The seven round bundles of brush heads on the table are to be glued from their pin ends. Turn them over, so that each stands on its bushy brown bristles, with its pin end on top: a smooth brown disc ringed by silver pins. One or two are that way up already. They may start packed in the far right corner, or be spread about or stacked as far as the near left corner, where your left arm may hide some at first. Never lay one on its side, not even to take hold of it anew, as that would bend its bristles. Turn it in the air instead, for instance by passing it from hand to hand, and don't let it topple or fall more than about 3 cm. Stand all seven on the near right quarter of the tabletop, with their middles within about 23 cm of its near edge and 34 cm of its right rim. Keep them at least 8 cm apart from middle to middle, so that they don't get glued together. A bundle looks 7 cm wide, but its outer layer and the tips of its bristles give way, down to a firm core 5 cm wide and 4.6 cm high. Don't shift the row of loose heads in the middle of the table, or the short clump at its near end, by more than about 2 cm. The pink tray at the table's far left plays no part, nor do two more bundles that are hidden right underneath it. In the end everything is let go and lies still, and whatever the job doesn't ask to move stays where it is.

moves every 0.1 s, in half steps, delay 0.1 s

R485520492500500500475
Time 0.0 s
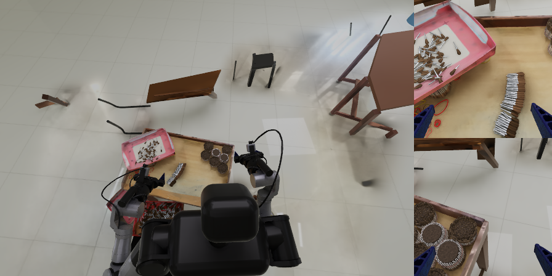C563 R558757356482557580598503520104e574753249 L428760325518559579598498478104e415732207

R471542484500500500475
R460556478498498501486e511500449
R461556476e524498453
R463558476
R459558475
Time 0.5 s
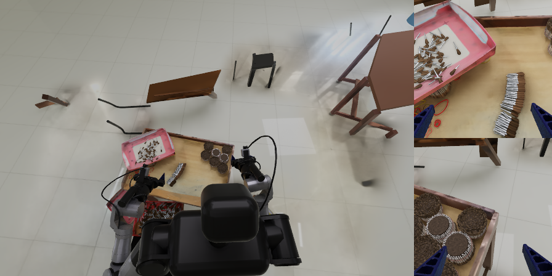C563 R551767352482557580598503520079e574753241 L428760325518559579598498478104e415732207

R458556477e511496464
R460556478e523494473
R464554479493492494500
R465550477487488493500
R473538483484484490500e545496542
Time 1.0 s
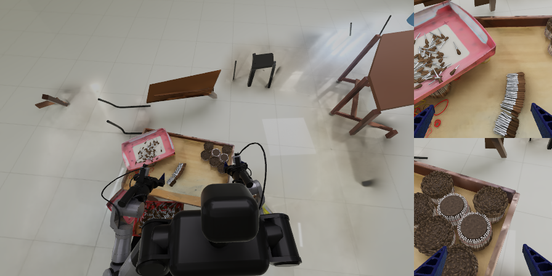C563 R541781347481560578597502522079e576753236 L428760325518559579598498478104e415732207

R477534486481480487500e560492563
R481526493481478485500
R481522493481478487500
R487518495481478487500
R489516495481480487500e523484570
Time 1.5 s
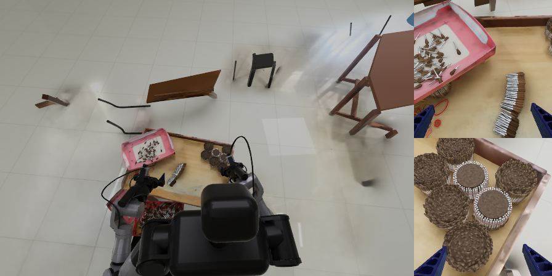C563 R535789343475576560591497542079e584751250 L428760325518559579598498478104e415732207

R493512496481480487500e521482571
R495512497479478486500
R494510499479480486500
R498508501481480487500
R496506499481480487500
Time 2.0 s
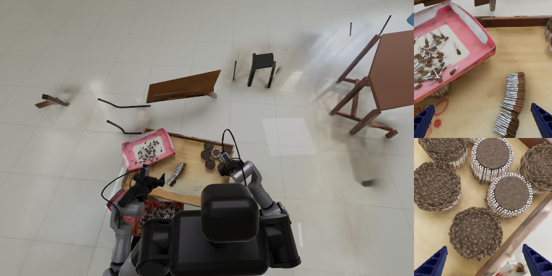C563 R534792342475587542582496557079e586747266 L428760325518559579598498478104e415732207

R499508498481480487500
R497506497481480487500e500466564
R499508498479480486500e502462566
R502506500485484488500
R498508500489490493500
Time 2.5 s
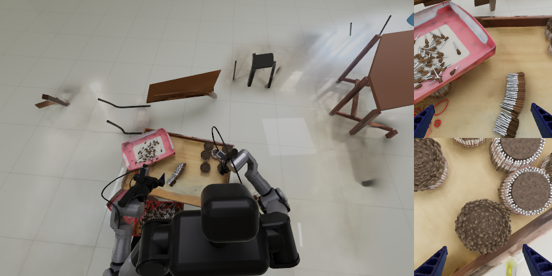C563 R533794341480596520569499572079e584740280 L428760325518559579598498478104e415732207

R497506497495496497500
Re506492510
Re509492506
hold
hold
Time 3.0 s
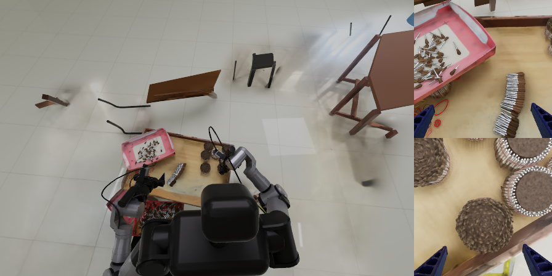C563 R532795340481597518568500573079e584738283 L428760325518559579598498478104e415732207

hold
R499522504 L520502503499500498484
R496544507 L540502504499502496484
R495554505 L554500506497506489491
R493552504 L552502505496506484500
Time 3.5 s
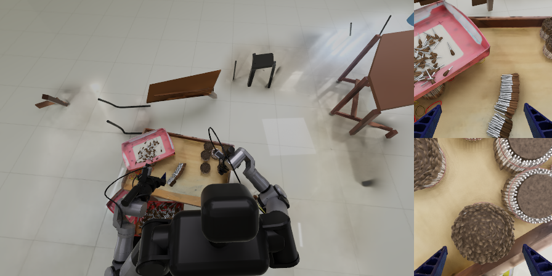C563 R531801342481596518568500573079e583739283 L435761325522559577597494477088e416734210

R493544504e495498503 L552500507494508482500
R496536501e497498503 L552504507491508479500
R500516502498498500460 L549502508493508480500
R500506500498498500460 L550502507493508480500
R498500501500500500472 L550504505491508479500
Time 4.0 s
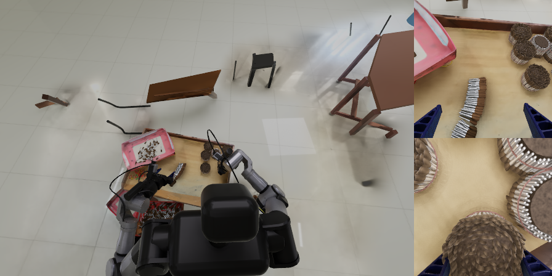C563 R530808343481597517568500574058e582739283 L447761327536559572593477472088e415737215

R498500500500500500490 L550504507491508479500
R498502500500500500490 L550502507493508480500
R498502500500500500490 L550502507493508480500
R498480500497504503490 L552504505491508479500
R500458498494508507490 L552504507491508479500
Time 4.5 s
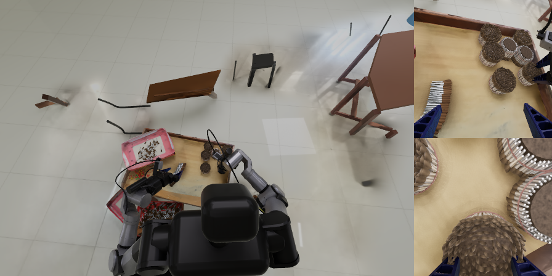C563 R530807342480597516568502573049e582739284 L461762328553555564584457468088e415740223

R499452504488516515490 L552502507491508479500
R497462503481522520490 L550502505491508477500
R498466501478526521490 L547502504493508478500
R492466500478526521490 L542502506493508480500
R490468499478526521490e513482516 L538502505493508480500
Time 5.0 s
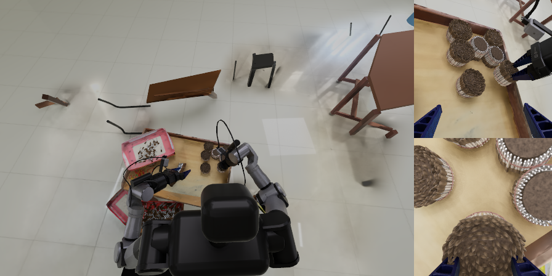C563 R529798342468595506577522559049e582737286 L472762329566549557573441466088e417742229

R488468499478524523490e515482514 L536502505491508479500
R494470500478524521490 L530502504491508479500
R490470498478526521490 L528500505493508480500
R486468497478526521490 L522502503491508479500
R485470494476524521490e514492502 L520502501491508477500
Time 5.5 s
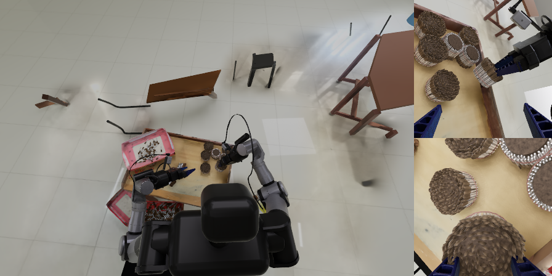C563 R525790341450586497581548534049e584734288 L480762330579539548558426465088e420745234

R485472494476524521490e516492500 L518502502491508479500
R490472498479524519490 L516504502491508479500
R484472496478526521490 L514500503493508480500
R483472494478526523490 L514502502491508479500
R483472494478524523490 L512500501491508479500
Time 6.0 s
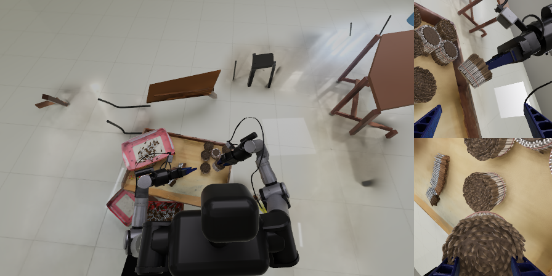C563 R521782339433574493574567504049e586734287 L484762330588526540540414468088e423747240

R483474494478526523490e515508483 L510502501491508479500
R481472493478526521490e518510480 L510500502491508477500
R485476492479524519490 L510500502491508477500
R481472495478524521490 L508500502491506479500
R481474495478524523490 L506500501493506480500
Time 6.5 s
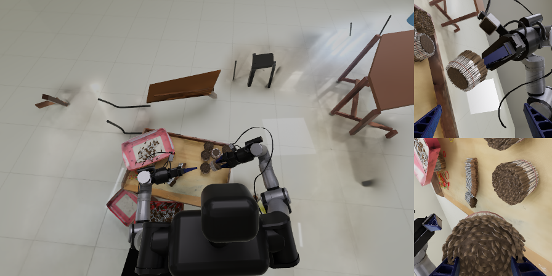C563 R516775337419558497557578474049e588738281 L487762330594511532520406472088e426748247

R481472495480524524490 L508500500493508480500
R483474494478526523490 L508500502491508479500
R483474494478524521490 L508500502492508482500
R485476494478524521490 L508502502494506484500
R486476497480524524490 L508500502496504491500
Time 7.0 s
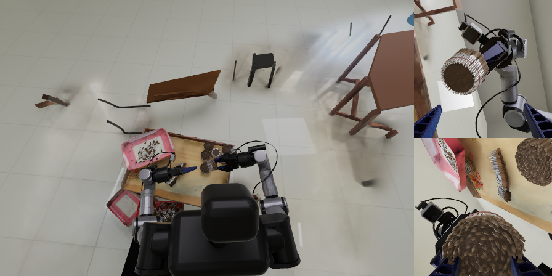C563 R511769336409541506532579448049e586744272 L488762330597496525502403478088e429748253

R486480497478526523490 L508500500497502495500
R488482497478526521490 L504498501
R491482496482522520490e505514456
R495488497488514514490e514504470
R497496495490508506490
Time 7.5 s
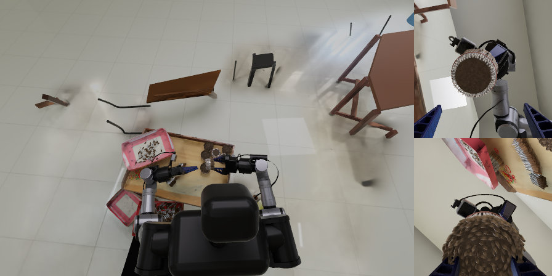C563 R507764335405525520505571430049e584749261 L489762331597493524498402479088e430748256

R495490497492508506490
R492488498494508509490
R494490499494508509490
R496490499494508507490e515500483
R496492499495506505490e522496487
